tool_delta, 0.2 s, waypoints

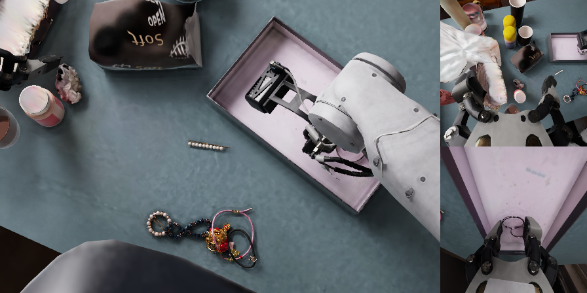R 155 1003 177, -4 100 3, 61 0 80, 44. L -254 815 281, 52 57 63, 78 -2 -63, 120. Camera 1033, 0 99 15, 100 0 0

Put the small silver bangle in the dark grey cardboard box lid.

R499499508500500500486
